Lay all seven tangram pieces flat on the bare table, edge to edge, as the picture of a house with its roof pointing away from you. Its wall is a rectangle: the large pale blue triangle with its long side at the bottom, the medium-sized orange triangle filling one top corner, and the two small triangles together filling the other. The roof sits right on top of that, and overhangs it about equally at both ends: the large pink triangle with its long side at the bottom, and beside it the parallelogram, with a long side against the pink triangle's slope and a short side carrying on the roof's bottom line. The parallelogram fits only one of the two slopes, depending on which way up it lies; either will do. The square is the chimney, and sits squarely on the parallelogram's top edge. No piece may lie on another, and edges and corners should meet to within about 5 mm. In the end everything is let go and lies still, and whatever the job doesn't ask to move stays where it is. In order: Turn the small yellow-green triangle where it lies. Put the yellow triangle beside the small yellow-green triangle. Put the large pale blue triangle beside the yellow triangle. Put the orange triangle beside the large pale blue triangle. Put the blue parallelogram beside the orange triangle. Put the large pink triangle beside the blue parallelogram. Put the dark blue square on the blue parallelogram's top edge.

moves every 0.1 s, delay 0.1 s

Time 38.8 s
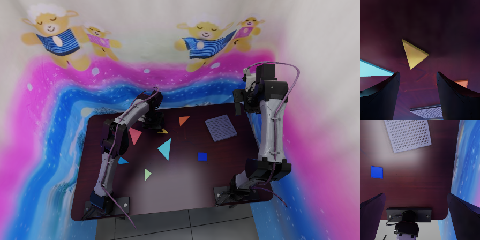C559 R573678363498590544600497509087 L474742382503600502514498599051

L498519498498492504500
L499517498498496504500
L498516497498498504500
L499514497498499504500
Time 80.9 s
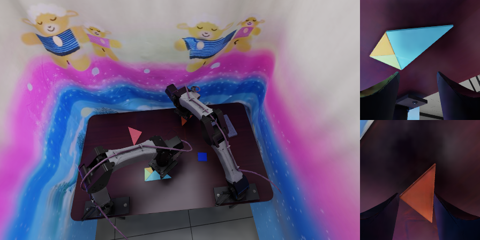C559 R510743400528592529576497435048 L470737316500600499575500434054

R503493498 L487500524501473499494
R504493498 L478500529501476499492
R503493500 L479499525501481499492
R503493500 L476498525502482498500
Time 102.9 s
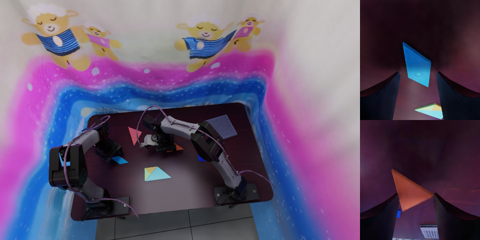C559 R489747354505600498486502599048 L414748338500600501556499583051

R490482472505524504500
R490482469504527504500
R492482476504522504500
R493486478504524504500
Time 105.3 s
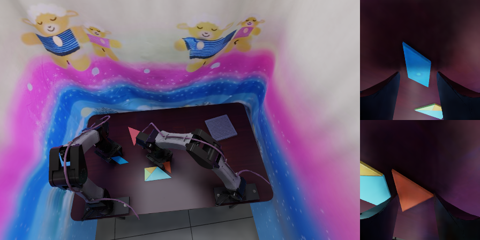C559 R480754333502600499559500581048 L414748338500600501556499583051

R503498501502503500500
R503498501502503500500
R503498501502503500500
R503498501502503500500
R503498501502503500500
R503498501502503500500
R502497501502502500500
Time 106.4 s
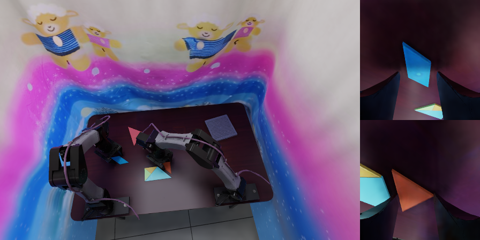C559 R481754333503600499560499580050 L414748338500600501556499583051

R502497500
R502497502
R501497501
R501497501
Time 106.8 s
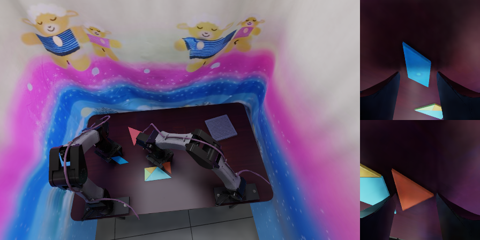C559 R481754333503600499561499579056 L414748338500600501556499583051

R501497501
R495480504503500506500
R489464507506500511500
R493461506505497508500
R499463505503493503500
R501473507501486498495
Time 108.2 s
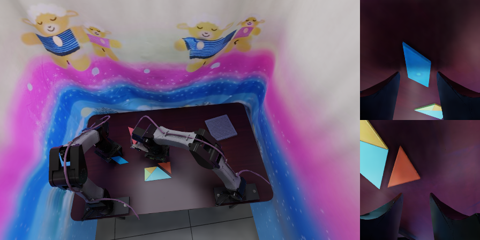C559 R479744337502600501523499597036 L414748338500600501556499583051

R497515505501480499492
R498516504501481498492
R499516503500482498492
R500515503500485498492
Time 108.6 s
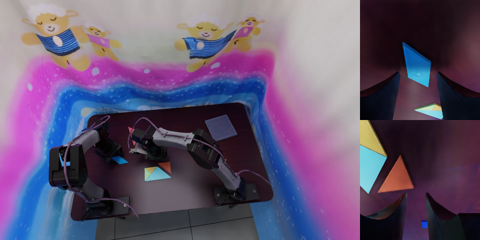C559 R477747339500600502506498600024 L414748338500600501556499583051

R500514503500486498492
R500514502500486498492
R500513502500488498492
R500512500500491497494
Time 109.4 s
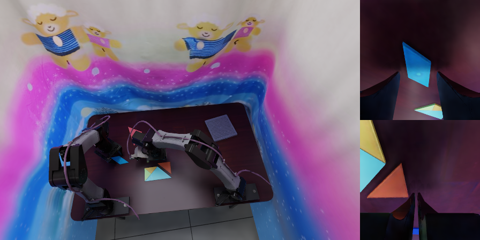C559 R477751340500600502491498600003 L414748338500600501556499583051

R500505501500497498500
R500505501500497499500
R499505501500497499500
R500505501500497498500
R500505501501497498500
R500505501501497499500
R500505501500497499500
R500505501500497498500
R500504501500497498500
R499504501501497499500
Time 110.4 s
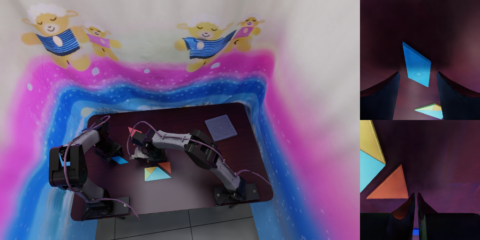C559 R477752339500600502490498599003 L414748338500600501556499583051

R499504501501497499500
R500504501500497498500
R500504501500497498500
R500504502
R500504502
R500504501
R500504501
R501507501501497498500
R501510501501496497500
R503513501501496496500
R503514501500495496500
R503512501500496497500
R502510501501496498500
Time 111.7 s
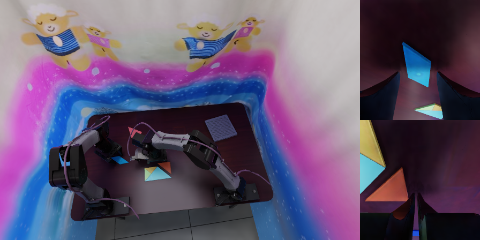C559 R478753339502600502489499599003 L414748338500600501556499583051

R501507502501497498500
R501506502501497498500
R500502501501498499500
R499499501501499500500
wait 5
R499500501500499500540
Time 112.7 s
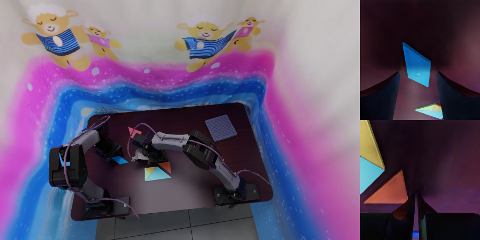C559 R478754339502600502488498599003 L414748338500600501556499583051

R499500501500499500540
R499500501500499500523
hold
hold
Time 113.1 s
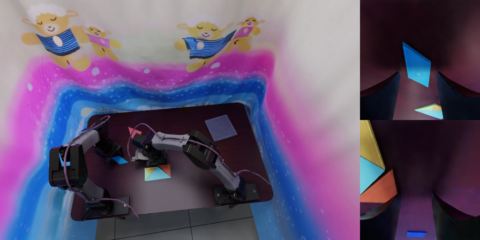C559 R478754339502600502488498599043 L414748338500600501556499583051

hold
hold
hold
hold
hold
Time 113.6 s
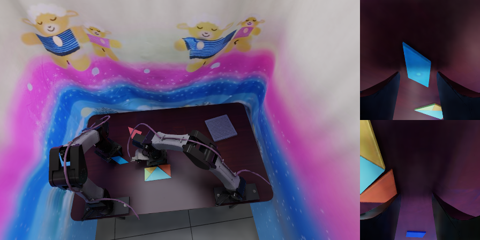C559 R478754339502600502487498599043 L414748338500600501556499583051

hold
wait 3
R499500500500500500511
R499500500500500500511
R500500500500500500506
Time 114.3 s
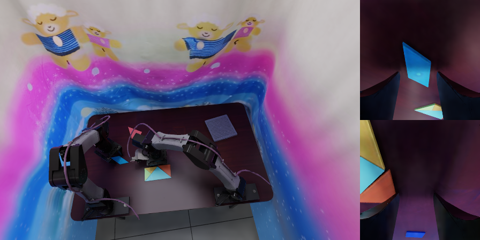C559 R477754339502600502487498599050 L414748338500600501556499583051

hold
hold
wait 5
R495486502502500504495 L500503500
R490472504504500508495 L500506501
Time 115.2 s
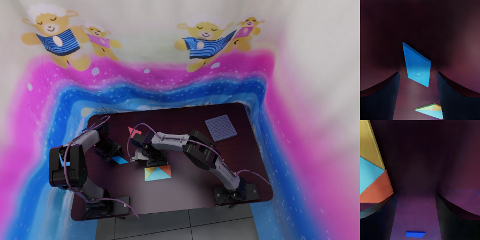C559 R477754339502600502487498599053 L414748338500600501556499583051

R487466506505500510500 L500507501
R499463506503504507500 L500508498499500500495
R512463505501508503500 L500507497498500500495
R527469507500515501516 L500506496498500500495
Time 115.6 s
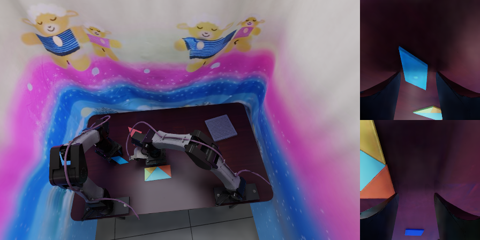C559 R477750340500600503487497599049 L414749339500600503556498583048

R534474512500520501516 L500505495
R535480512500521501510 L500504496
R539484511500523500500 L500504496
R543488509499524500500 L500504496
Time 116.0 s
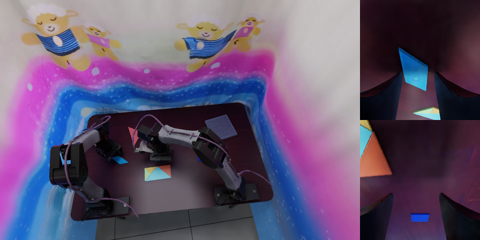C559 R486744343501600503502497600065 L414750339500600502556498583045

R535489507500520500500 L500504496
R536489508500523501500 L500504496
R538491507501525502500 L500504496
R544492507501528502500 L500503497
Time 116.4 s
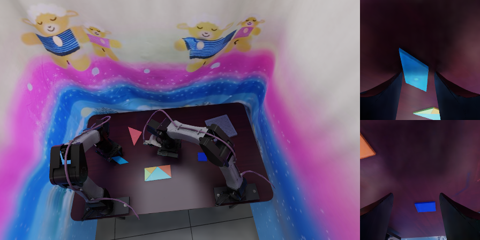C559 R497743345504600500521499598065 L414750339500600502556499583045

R544492508502530502500 L500501498
R542492505502530502500
R541493503502530502500
R541494501502531502500
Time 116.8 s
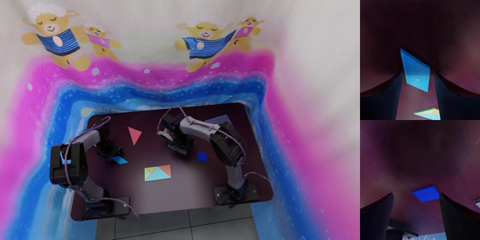C559 R511743347505600499547498588065 L414751339500600501556499583045

R541494499502531502500
R540495497502531502500
R538495495502530502500
R536496493502530502500
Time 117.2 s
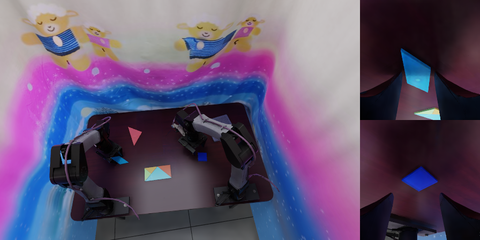C559 R525742347504600498571498571065 L414751338500600501556499583045

R534496492502530502500
R524500492502530502500
R515504492502531502500
R503512492501531501500
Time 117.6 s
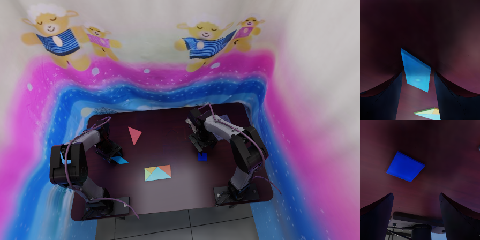C559 R534742345504600498587498549065 L414751338500600501556499583045

R497516493501529501500
R496514494501524501500
R496514493500523500500
R497514493499521500500
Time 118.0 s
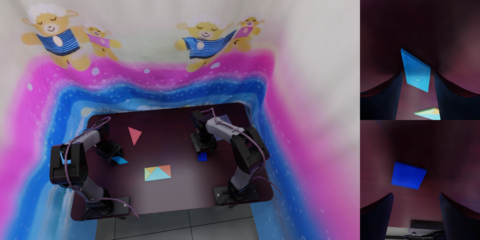C559 R533746345502600500596498526065 L414751338500600501556499583045

R497514493498520500500
R498513492498517500500
R498512493498516500500
R498512493498514500500
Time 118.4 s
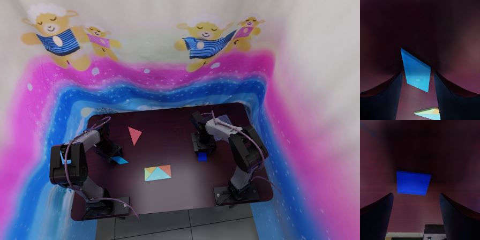C559 R532749345501600500599499510065 L414751338500600501556499583045

R498512493498513499500
R499510492498510499500
R500509492498507500500
R501507493499505500500
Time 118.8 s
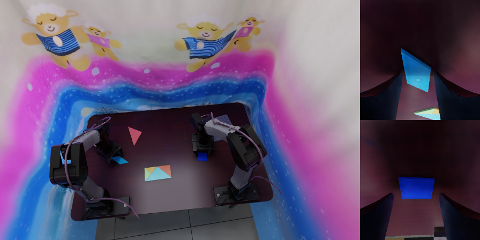C559 R530751345502600499600498501065 L414751338500600501556499583045

R502506493499503500500
R502505493498503499500
R502505493498502499500
R502505493
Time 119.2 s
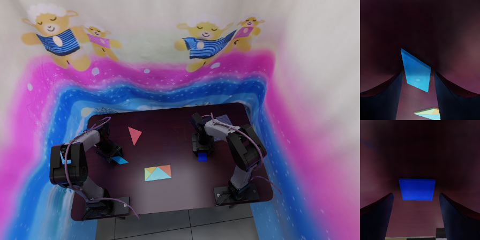C559 R530751344502600499600498499065 L414751338500600501556499583045

R502504494
R502503494
R502503494
R502503494
R502503494
R502503494
R502503494
R501502496
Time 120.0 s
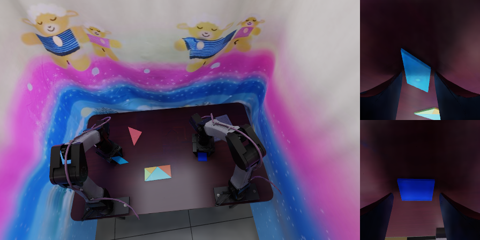C559 R531752343502600498600498499065 L414751338500600501556499583045

hold
hold
hold
hold
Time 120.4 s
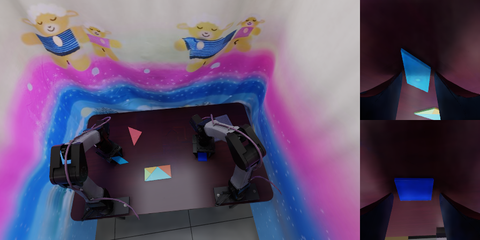C559 R531753342503600497600497498065 L414751338500600501556499583045

L500500500500500500495
L500500500500500500495
L500500500500500501492
L500500501500500501492
L499500501500500501492
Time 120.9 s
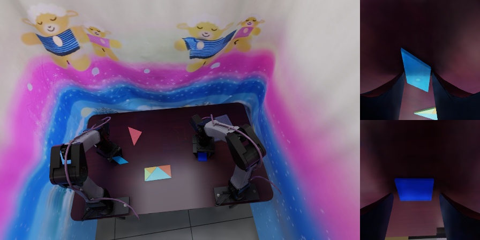C559 R531753342503600497600497498065 L414751338501600501556499583036

L499500501500501501492
L499500501500501501492
L499500501500500501495
L499500501500500501495
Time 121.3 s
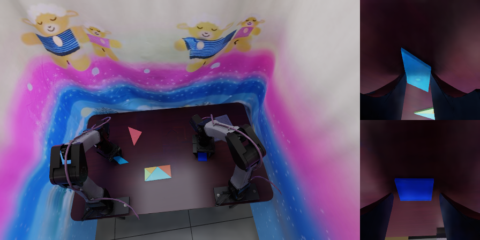C559 R531753342503600497600497498065 L414751338501600501556499583032

L499488509506500501506
L498477517511500502500
L506470514508501501500
L514470508502501501500
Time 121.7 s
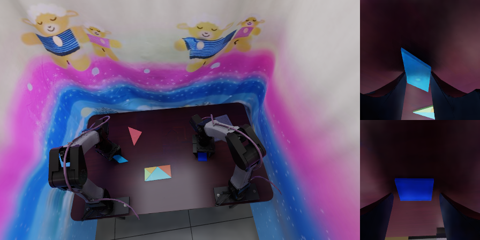C559 R531753342503600498600497497065 L414748339500600505556495583032

L526474510499501500500
L536477517501501500500
L535480519502500500500
L538486517501499500500
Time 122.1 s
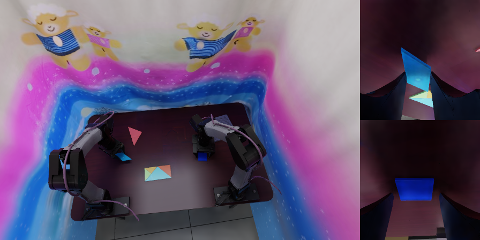C559 R531753343502600498600497497065 L422740340501600503559497581032

L541491515499499500500
L543493513
L544495512
L545496512
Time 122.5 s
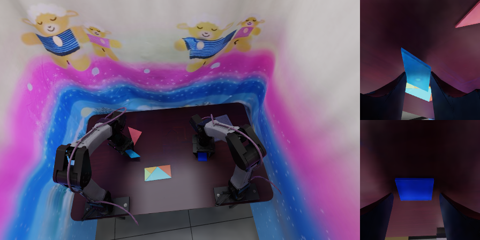C559 R531753343502600498600498497065 L434738342501600502560498580032

L547497511500498500500
L547498507
L548498505
L548498502500498500500
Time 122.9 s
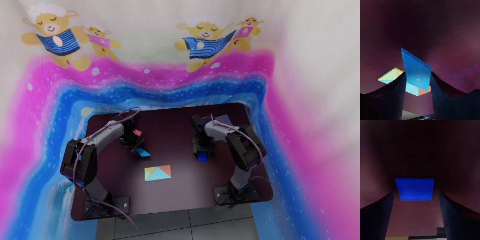C559 R531753343502600498600498497065 L448738343501600501561498579032

L536498504
L535498501
L539498498501499500500
L548498495
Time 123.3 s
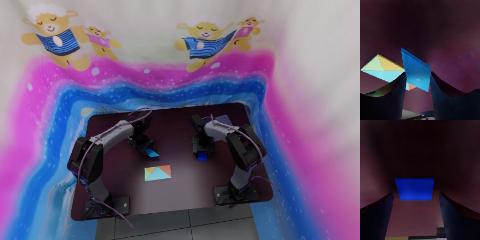C559 R531753343502600498600498497065 L459737342501600501561498580032

L536499497
L530503498
L528506497500499500500
L524505498
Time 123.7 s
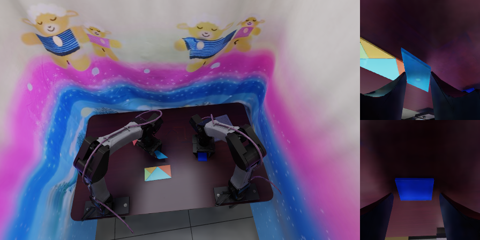C559 R531753343502600498600498498065 L469738339501600501561498579032

L519510500
L515513504
L513514503
L509516498500502501500
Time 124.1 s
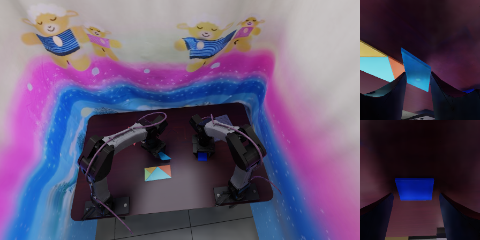C559 R531753343502600498600498498065 L474741339502600502561498579032

L507517496
L506517495499502502500
L506515496499502502500
L506514497
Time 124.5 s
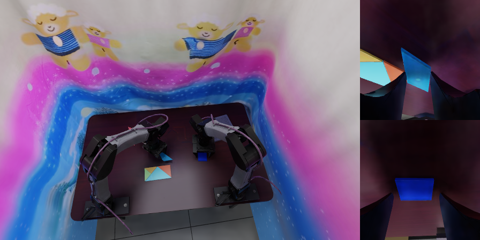C559 R531753343502600498600498498065 L475744339502600502561497579032

L506515497
L505514496499502502500
L504513496499502502500
L505511496
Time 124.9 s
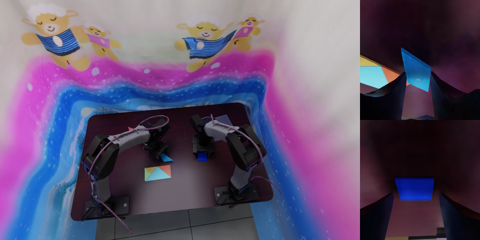C559 R531753343502600498600498498065 L475746339502600502562497578032

L505509497
L504508497
L504508497
L504507497
L504507497
L504507497
L504507497
L504507497
L504507497
L504507498
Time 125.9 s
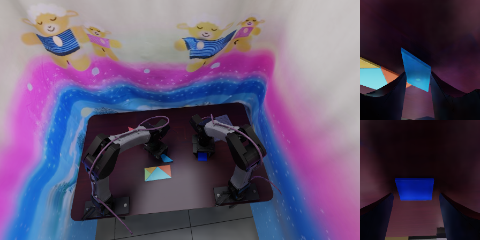C559 R531753343502600498600498498065 L475747338502600502562497578032

L503506499
L502503501
L502501501
L502501501
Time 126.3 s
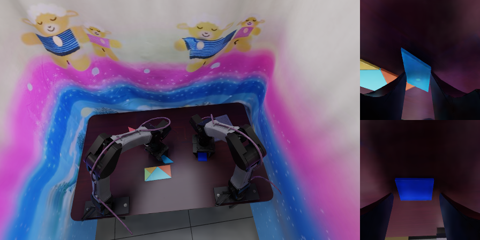C559 R531753343502600498600498498065 L476749337501600501563499578032

L502501501
L502501502
L502501501
L501500502
L501500502
L501500502
L501500502
L501500502
L502502500
L503503497
L502503496500500501500
L500504495
L499504495
